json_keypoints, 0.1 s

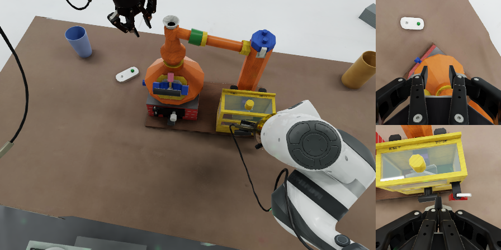R 474 -139 158, 52 3 -86, -4 -100 -5, 0. L 661 230 283, 20 -8 -98, 72 -67 20, 40. Camera 140 4 763, 45 8 -89, 19 -98 1
{"right": {"points": [411.9, -141.8, 261.2, 474.1, -128.7, 159.0, 473.3, -148.6, 157.9]}, "left": {"points": [637.0, 239.7, 400.5, 682.5, 210.2, 289.4, 639.8, 250.0, 277.3]}}

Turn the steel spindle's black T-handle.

{"right": {"points": [419.0, -130.6, 242.5, 484.1, -121.1, 141.6, 483.0, -141.1, 141.0]}, "left": {"points": [647.6, 257.2, 368.2, 687.1, 223.7, 255.9, 646.7, 266.4, 244.9]}}
